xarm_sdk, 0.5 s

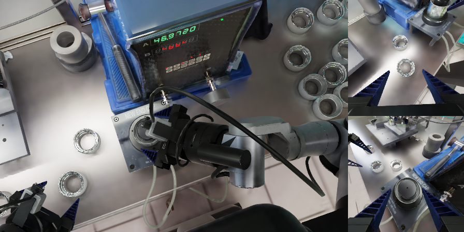R 337 22 128, 47 62 -63, 80 -61 0, 87. L 278 285 87, 47 -50 -72, -73 -68 -1, 94. Camera 202 7 926, 19 -7 -98, -35 -94 0
right.set_servo_cartesian([337.1, 22.4, 128.4, 180.0, -51.3, 52.8])
right.set_gripper_position(718)
left.set_servo_cartesian([278.1, 285.0, 86.6, -179.2, -43.6, -47.7])
left.set_gripper_position(770)

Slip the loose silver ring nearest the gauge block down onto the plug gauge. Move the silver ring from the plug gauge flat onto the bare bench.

right.set_servo_cartesian([330.8, 9.2, 169.3, 179.5, -51.6, 58.8])
right.set_gripper_position(783)
left.set_servo_cartesian([273.9, 289.7, 95.3, -179.3, -43.4, -47.5])
left.set_gripper_position(784)
